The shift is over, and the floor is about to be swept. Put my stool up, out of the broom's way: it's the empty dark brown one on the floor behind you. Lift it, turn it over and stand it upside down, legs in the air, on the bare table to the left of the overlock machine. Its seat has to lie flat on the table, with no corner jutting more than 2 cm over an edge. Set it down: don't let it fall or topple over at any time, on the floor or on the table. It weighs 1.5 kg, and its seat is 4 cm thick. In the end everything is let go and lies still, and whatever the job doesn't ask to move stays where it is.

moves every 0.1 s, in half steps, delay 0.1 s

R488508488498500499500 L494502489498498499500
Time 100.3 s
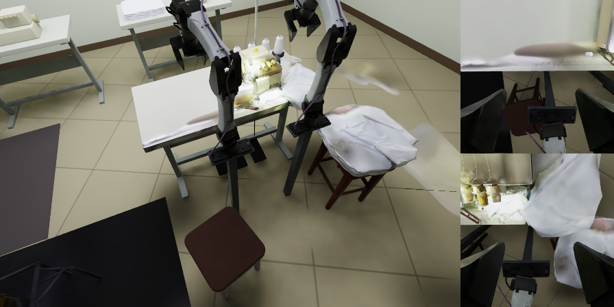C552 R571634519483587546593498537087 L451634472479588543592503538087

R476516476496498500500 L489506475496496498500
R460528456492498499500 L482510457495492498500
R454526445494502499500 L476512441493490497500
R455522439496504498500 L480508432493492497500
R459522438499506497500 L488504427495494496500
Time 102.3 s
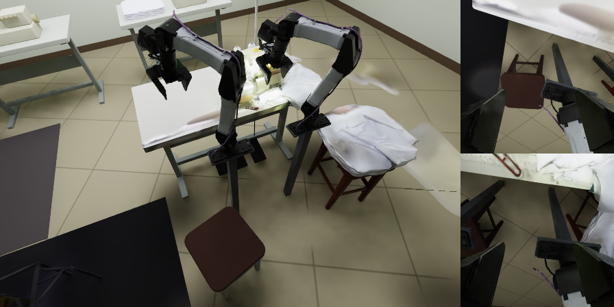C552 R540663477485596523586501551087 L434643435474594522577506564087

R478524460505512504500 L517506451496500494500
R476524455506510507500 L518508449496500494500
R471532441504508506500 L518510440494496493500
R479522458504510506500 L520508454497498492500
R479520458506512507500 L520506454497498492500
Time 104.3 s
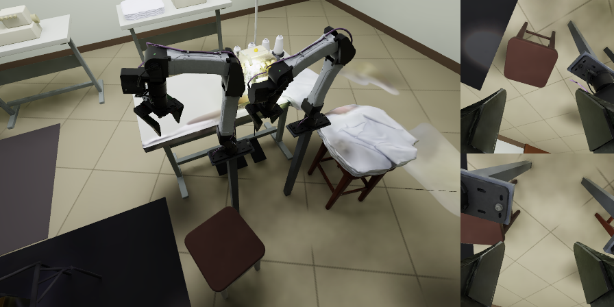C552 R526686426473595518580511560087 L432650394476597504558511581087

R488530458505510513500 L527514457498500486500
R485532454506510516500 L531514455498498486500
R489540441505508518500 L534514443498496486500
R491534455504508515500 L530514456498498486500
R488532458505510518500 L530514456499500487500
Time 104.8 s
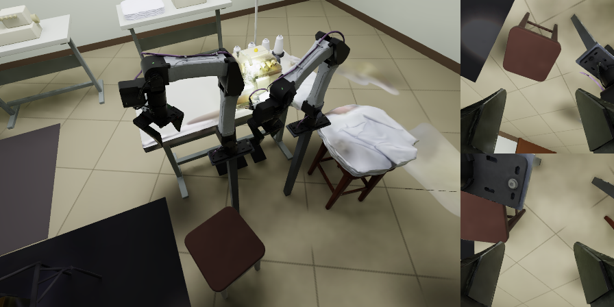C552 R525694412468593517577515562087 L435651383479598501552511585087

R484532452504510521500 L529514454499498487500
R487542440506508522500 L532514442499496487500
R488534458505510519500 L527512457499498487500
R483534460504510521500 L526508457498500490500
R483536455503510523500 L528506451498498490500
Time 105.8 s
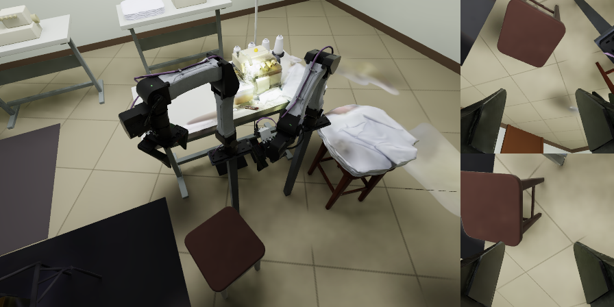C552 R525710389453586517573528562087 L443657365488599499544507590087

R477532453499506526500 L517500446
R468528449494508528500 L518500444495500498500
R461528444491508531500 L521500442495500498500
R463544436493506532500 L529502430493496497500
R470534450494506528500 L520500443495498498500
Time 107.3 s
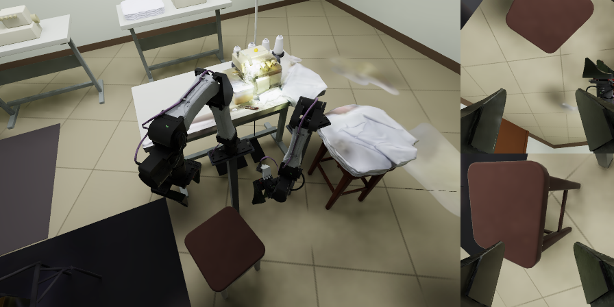C552 R517747367431571512563551559087 L458664333490599492529511595087

R458560471483508530500 L543506427491496500500
R468548484487508525500 L535506441494498499500
R467546486484508526500 L535508439494498499500
R462546481481510529500 L540508434491498500500
R461562480478510530500 L550512426491496500500
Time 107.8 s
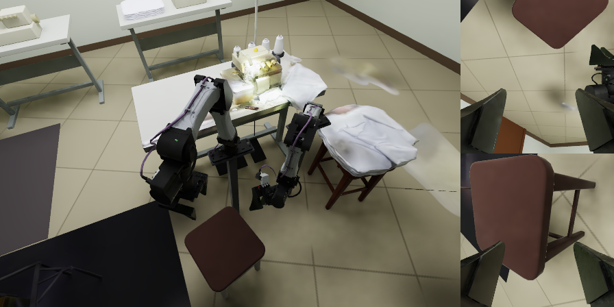C552 R514760363425565507559561553087 L465667323491599489524513596087

R468546493484510526500 L539510441493498501500
R472540499484510526500 L537510442493500501500
R469530495482510527500 L534508443493500501500
R470534493480510526500 L537508440492500503500
R476534505483508523500 L535508445492500503500
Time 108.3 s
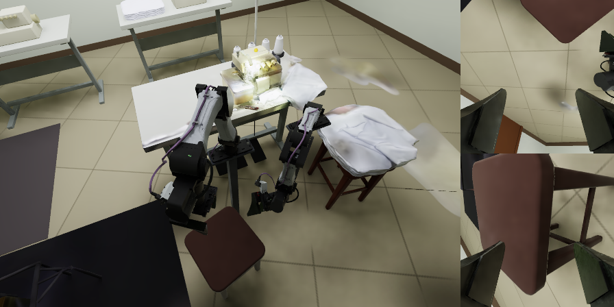C552 R511773361419558502553572545087 L474670312491598485519517597087

R478524506487508520500 L526506457494500504500
R479512504489508519500 L518502464494502504500
R480504500492508518500 L514502469494502504500
R482502505495508517500 L514502473496502505500
R484506511495506515500 L511502474
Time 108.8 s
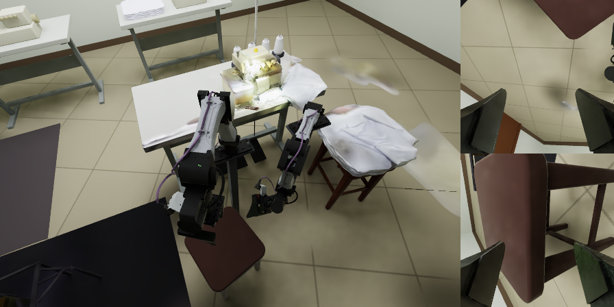C552 R510780360415553498549579537087 L479672306492598481517520597087

R487508514498506514500 L511504474
R489510515499506513500 L509504475497502503500
R487508514499506513500 L510502478
R488502512499506513500 L506500481
R487498514501506512500 L506500485
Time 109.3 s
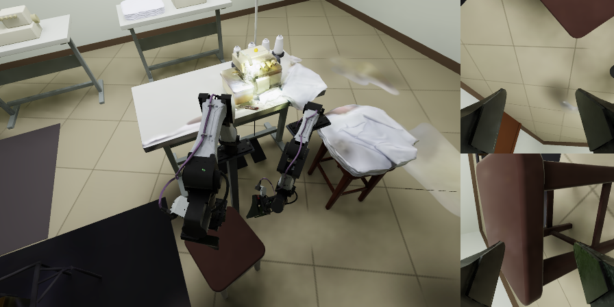C552 R509782360414550496546582534087 L481673303492598480516521597087

R487496514502508510500 L503500488
R488494512503508508500 L502498490
R487496514503508508500 L502498490
R489498515505508509500 L502498490
R492498514504506506500 L501500492
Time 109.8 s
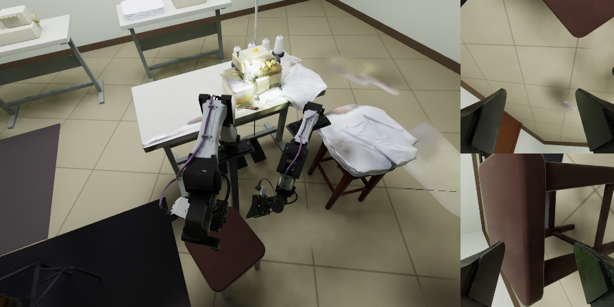C552 R509782361413549496545583533087 L482673302492598479516522596087

R494500513503504503500
R497500507
R498502505
R500502504
hold
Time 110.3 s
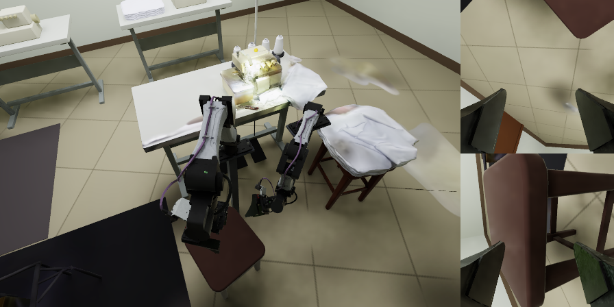C552 R507782362411546499543584533087 L482673301490597479517522596087

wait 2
R489506480
R478510462
R460518443
R454526445505500498500
R463532460510500493500
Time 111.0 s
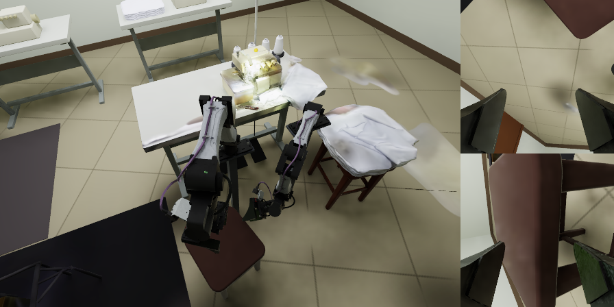C552 R502781354410544498541586529087 L482673301490597479517522596087

R473538477513500490500
R475536482513498490500
R475530482510498491500
R483530484510496491500
R489526484508496492500
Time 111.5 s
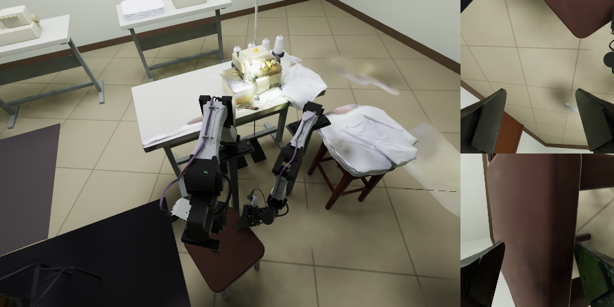C552 R494785349410543501541586530087 L482673301490597479517522596087

R494522484506494492500
R495520487506494492500
R493518486504494491500
R492518483504494491500
R493518482503494493500
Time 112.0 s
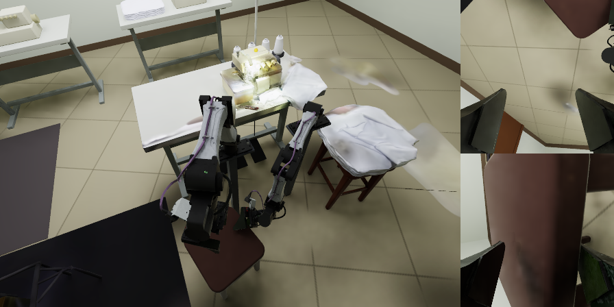C552 R491787347410543501542585531087 L482673301490597479517522596087

R498514484503494493500
R502512486503494493500
R505510489503494493500
R505510489501494492500
R505510489501494492500
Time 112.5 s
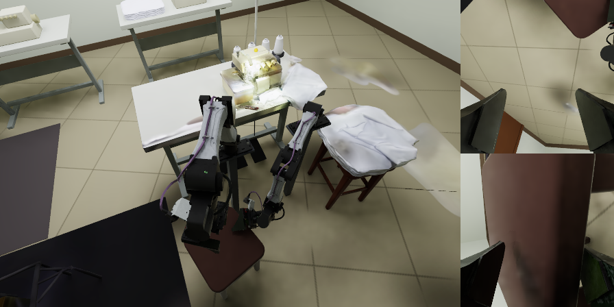C552 R490788346410544502542585532087 L482673301490597479517522596087

R505510489501496494500
R504508491501496494500
R505506493
R505506498
hold
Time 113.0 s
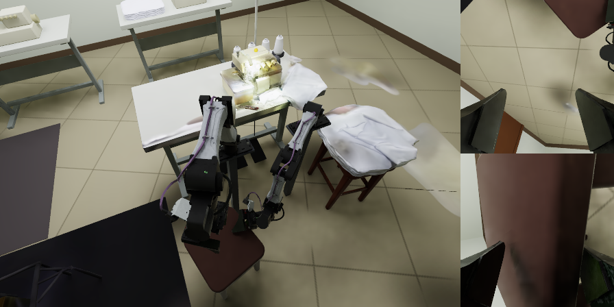C552 R491789345411546500544583534087 L482673301490597479517522596087

hold
hold
hold
R500498500499500502460
R500498500499500502460
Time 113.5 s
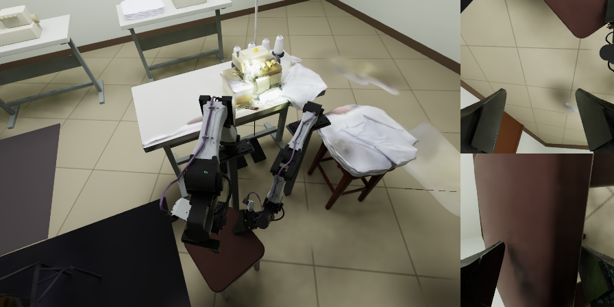C552 R491789345412547500544583534082 L482673301490597479517522596087

R498496499499500502460
R500500504504500500460
R500500504504500500460
R500500504504500500460
R501488503503500503490
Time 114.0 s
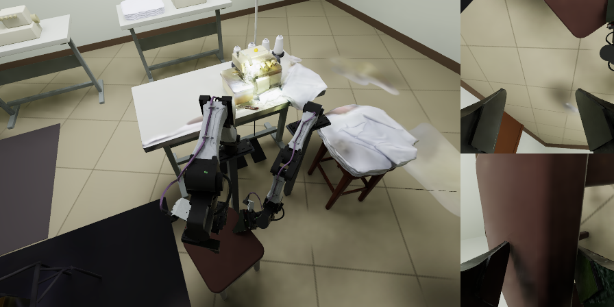C552 R491789345411547499544584532074 L482673301490597479517522596087

R501474503499500506490 L502500501
R504444500494500515490 L499500502
R501412492490502524490
R494406484490502522460
R485384469488504527460
R478360455486504531460
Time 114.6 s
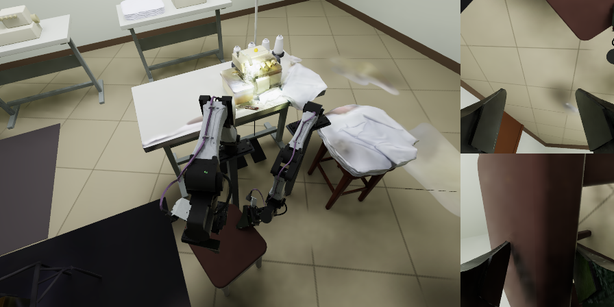C552 R495789350411545496542586530072 L482673301490597479517522596087

R472362449484504530490
R467368442484504530460
R465360435483506528460
R469368441485506524460
R472358440486506522460
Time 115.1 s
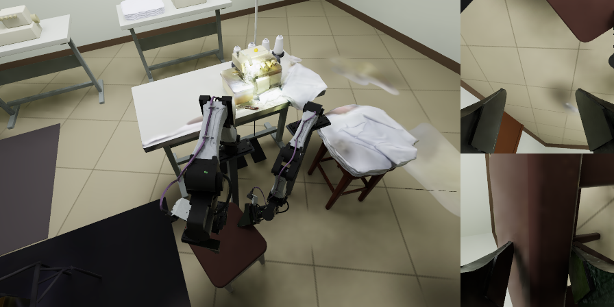C552 R496784350409542496539587530063 L482673301490597479517522596087

R473368442484506521460
R473374442486506516460
R475382443491506511460
R477388444496504505460
R478392445499504502460 L499498502
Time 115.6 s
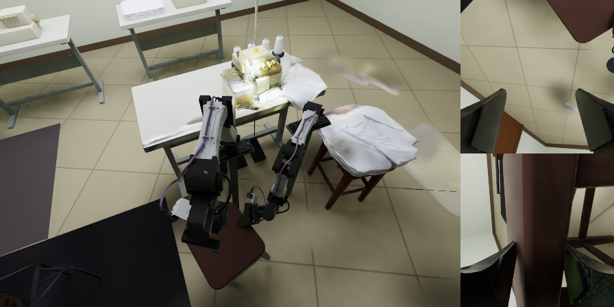C552 R495777348409542497539587531055 L482673301490597479517522596087

R481396444501504498460 L499500502
R482404446502502495460 L499500502
R486412448505502489460
R488416449508500486460
R493414447512496483460
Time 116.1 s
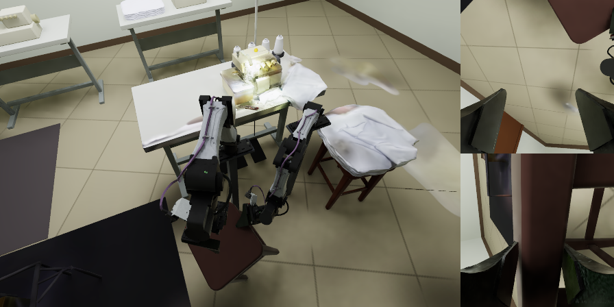C552 R494771345413550502547581536051 L482673301490597479517522596087

R499412447516492479490 L499500502
R513406447519484478460
R524402450523478477460
R533384445520474485461
R489342421494488508461 L502496501
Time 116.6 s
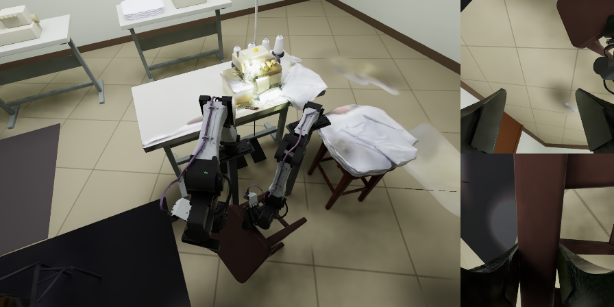C552 R505778349432572509562551560040 L482673301490597480517522596087

R434302381466502533461
R390276342443512551490
R370266323430516559490
R370268325430518559490
R377278339436518557490
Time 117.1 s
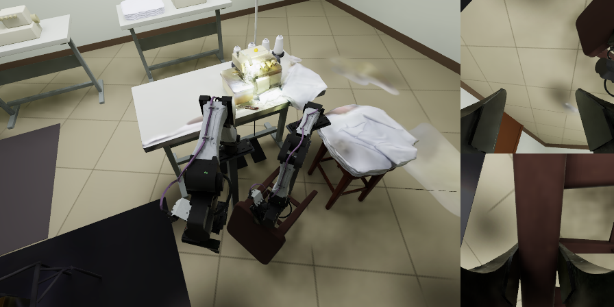C552 R515782355441580515561531573040 L482673301490597480517522596087

R392300363445516550490
R410328391455512542490
R431360419465510535490
R467376435482496521490
R503386444493482510490
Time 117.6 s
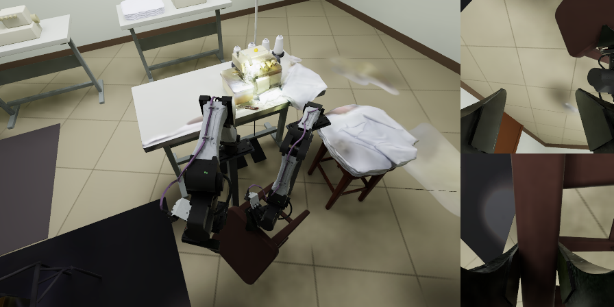C552 R505764340430572504558553562040 L482673301490597480517522596087

R534394452504470500490
R540422463505472498490
R560436463510466493490
R574448465510460491490
R569458473509464489490
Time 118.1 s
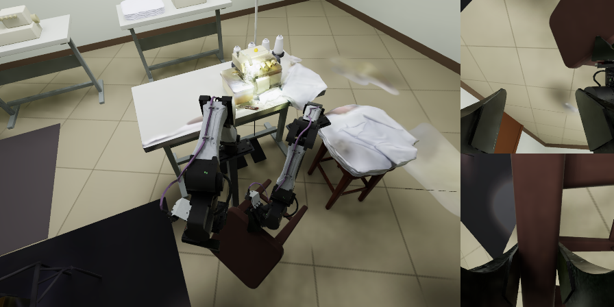C552 R508749334428570498549553569040 L482673301490597480517522596087

R574450471511458490490
R576440466508456492490
R566436464504460495490
R571428457502458496490
R576426451499456497490
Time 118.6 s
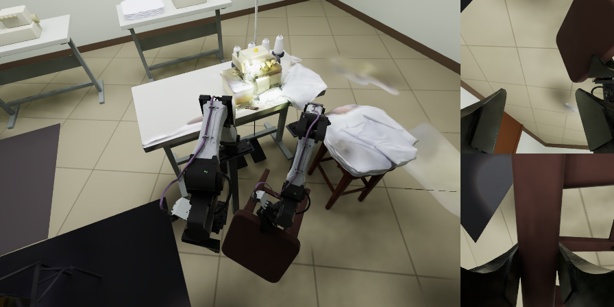C552 R521744332433574491536543582040 L482673301490597479517522596087

R577430455497458497490
R584434454497456497490 L500500500
R589438456497454497490
R588442458499454497490
R590444459498452499490 L500500500
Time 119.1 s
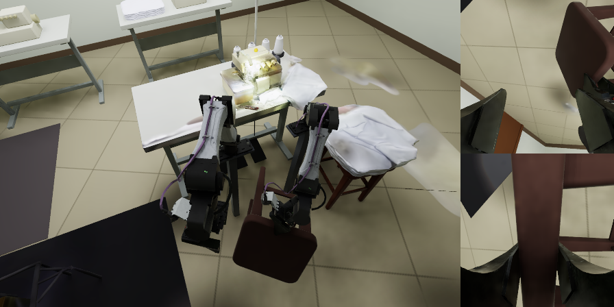C552 R534734326436574479519542589040 L482673301490597479517522596087

R591442457496452498490
R588438458496454500490
R588434454494452499490 L499500502
R588428449493452501490
R587428451493454501490
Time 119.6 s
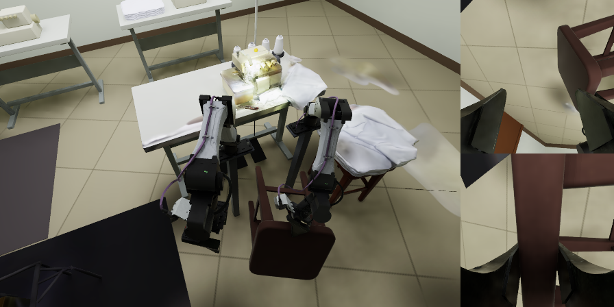C552 R549726321441574467499540592040 L482673301490597479517522596087

R585422450493452501490
R584418452495450502490
R577420455495450502490
R570408454495446502490
R563392451492442503490
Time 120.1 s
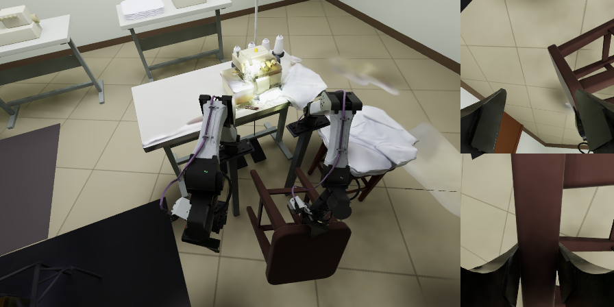C552 R562718317447573456479539590040 L482673302490597479517522596087

R550398452488448501490
R542380449486444502490
R538366444481438503490
R530352446479432502490
R530370447478442499490
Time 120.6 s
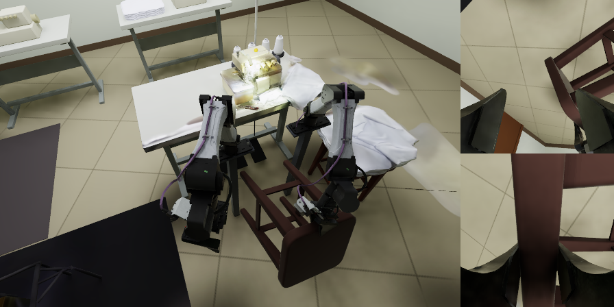C552 R567708317457575449459534584040 L482673302490597479517522596087

R520364450476440500490
R512362453474436499490
R510354458472428499490
R509344465470422498490 L498500499
R517362462469434497490
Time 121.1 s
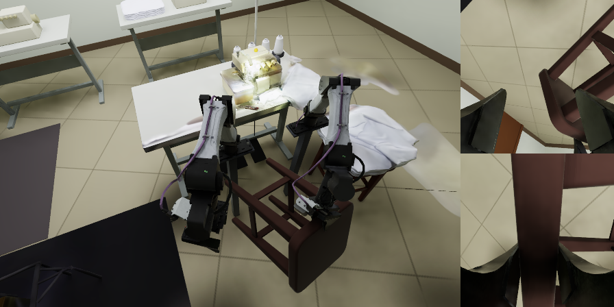C552 R566696317472575441441535573040 L482673302490597479517522596087

R523356458465432495490
R527350457462426492490
R535364456463434490490
R532352462459428489490
R530342467457424488490
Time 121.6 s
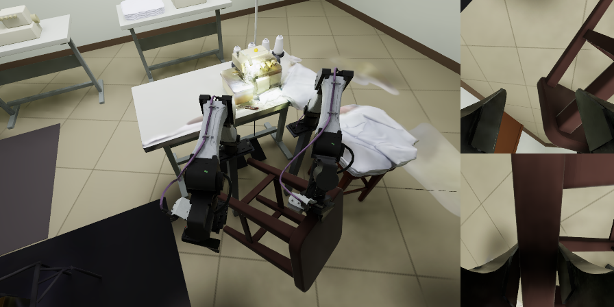C552 R561685318486576436429536560040 L482673302490597479517522596087

R532354466457430488490
R529352469455428487490 L500500500
R539372467457436490490
R541374472460434487490
R542382475461434485490
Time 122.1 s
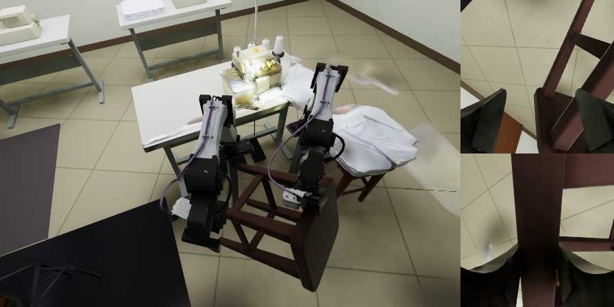C552 R556673319499574432420540545040 L482673302490597479517522596087

R541388476462434481490
R543406473462436481490
R544426469464440482490
R545444467467442481490
R546456466470444478490
